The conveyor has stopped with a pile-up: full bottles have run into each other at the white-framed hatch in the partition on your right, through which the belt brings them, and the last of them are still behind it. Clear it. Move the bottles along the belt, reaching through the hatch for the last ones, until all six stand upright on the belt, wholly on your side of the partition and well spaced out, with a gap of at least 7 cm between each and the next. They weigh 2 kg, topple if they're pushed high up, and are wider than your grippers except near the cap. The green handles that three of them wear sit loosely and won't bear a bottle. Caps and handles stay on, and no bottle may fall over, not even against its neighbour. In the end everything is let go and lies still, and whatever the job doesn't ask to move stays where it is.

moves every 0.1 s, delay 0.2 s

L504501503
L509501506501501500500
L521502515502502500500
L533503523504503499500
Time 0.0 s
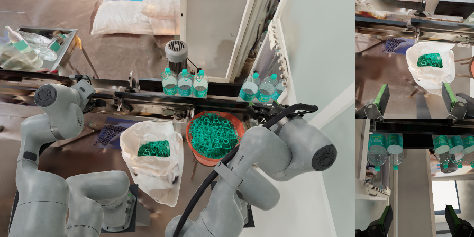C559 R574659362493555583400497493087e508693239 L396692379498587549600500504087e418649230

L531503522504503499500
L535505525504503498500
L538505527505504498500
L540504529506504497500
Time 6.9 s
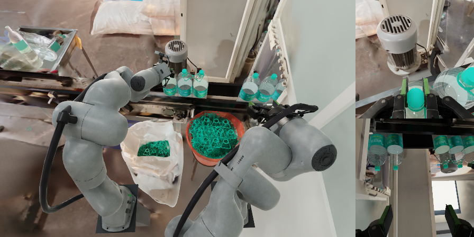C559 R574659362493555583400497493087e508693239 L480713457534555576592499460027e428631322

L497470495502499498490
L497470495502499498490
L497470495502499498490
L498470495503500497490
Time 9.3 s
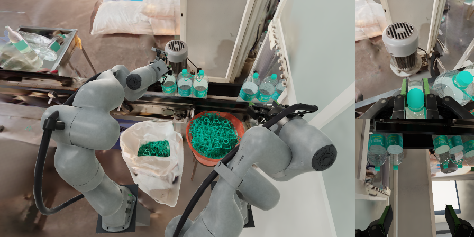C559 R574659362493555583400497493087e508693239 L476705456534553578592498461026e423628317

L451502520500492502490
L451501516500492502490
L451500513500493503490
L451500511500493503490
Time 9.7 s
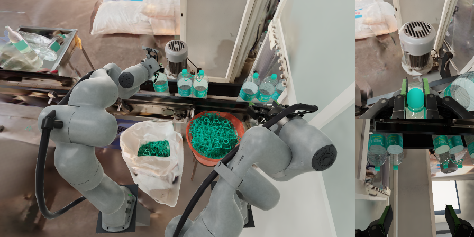C559 R574659362493555583400497493087e508693239 L463706460529552580595498467026e421628319

L449501509500493502490
L447501507500492501490
L447501506500492501490
L447500505500492501490
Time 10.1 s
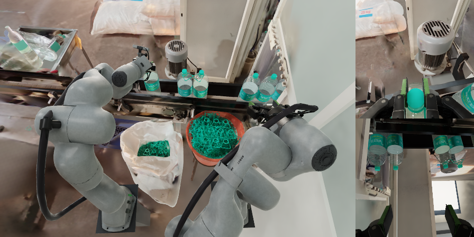C559 R574659362493555583400497493087e508693239 L448706463521553582597499475026e419628319

L447500505499493500490
L448499504499493500490
L448498504500493500490
L449496506500492500490
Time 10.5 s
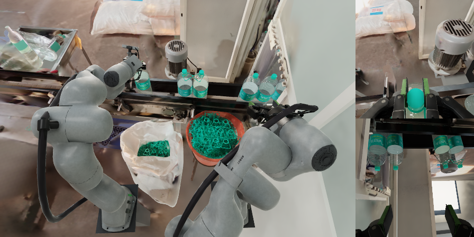C559 R574659362493555583400497493087e508693239 L435707465515553584598500482026e417628319

L452496506500493500490
L451496507500493499490
L450496508500493499490
L450496510500493499490
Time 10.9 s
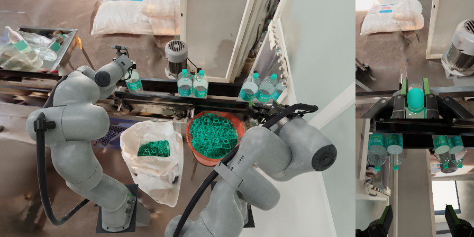C559 R574659362493555583400497493087e508693239 L418707466508553585600500490026e413628320

L449496511500493500490
L448498513499492500490
L448500513499492500490
L446501514499492500490
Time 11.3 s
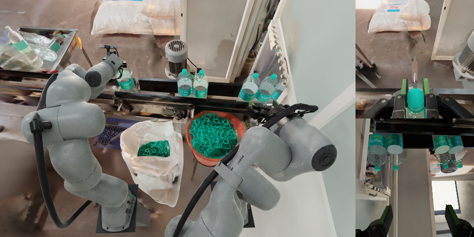C559 R574659362493555583400497493087e508693239 L404706466504552585600498497026e410628321

L445502514499491500490
L445502514499491500490
L443502514499491500490
L442502514499491500490
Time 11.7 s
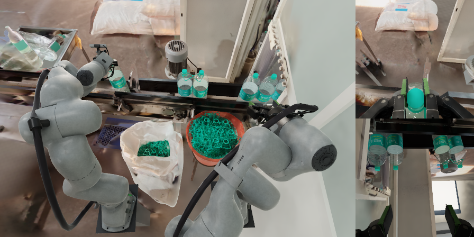C559 R574659362493555583400497493087e508693239 L390706468498552585600498504026e406630323

L442501514499491500490
L441500514499490500490
L440499515500490500490
L443498515500489500490
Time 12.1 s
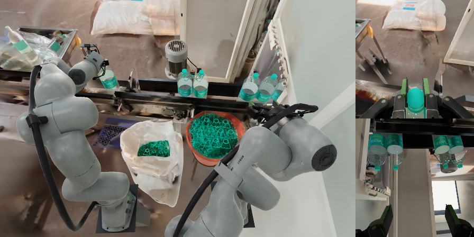C559 R574659362493555583400497493087e508693239 L378706468494553584600498509026e403631325

L444499516500489500490e473512512
L444499517500489500490e471513512
L452500516500491499490
L459501514500492499490
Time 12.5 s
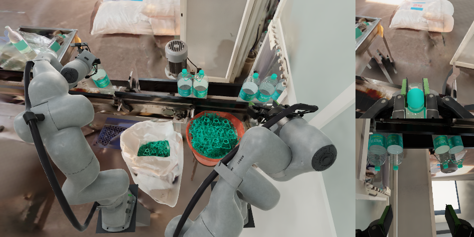C559 R574659362493555583400497493087e508693239 L364707471487553584599498516026e397634328

L469506513500493499490
L478512512500494499490
L484515511500495500490
L486518509500495500490
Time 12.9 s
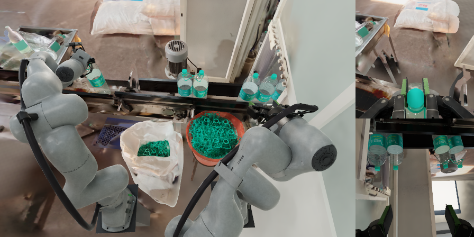C559 R574659362493555583400497493087e508693239 L357708472486553583598497519026e393636330

L488516506501495500490
L492515500500496500490
L495515494499496500490
L494511492498496500490
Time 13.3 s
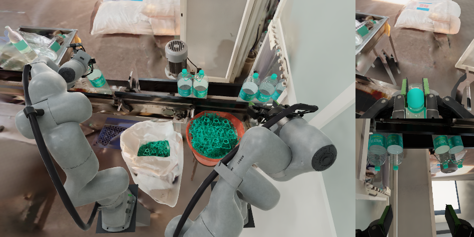C559 R574659362493555583400497493087e508693239 L356712475485552584598497520026e395637334

L494513490498497500490
L494515488498497499490
L496517487498497499490
L496518487497497499490
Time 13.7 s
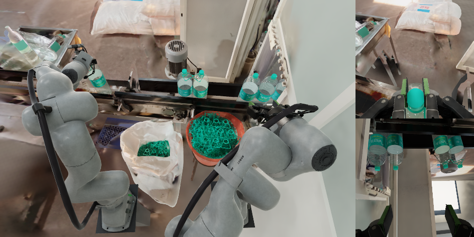C559 R574659362493555583400497493087e508693239 L357712475484551584598497520026e399638335

L497518488496497499490
L496518490496497499490
L495518490496497499490
L495518490496497499490
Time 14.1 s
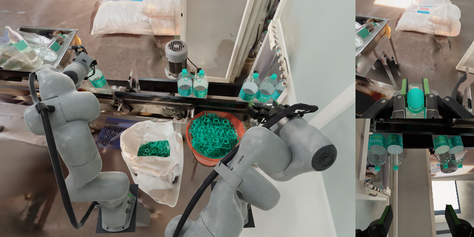C559 R574659362493555583400497493087e508693239 L358712474484550585598497520026e400637336

L495518490496497498490
L496517490496497499490
L497517491496498499490
L499517492496498499490e497499497
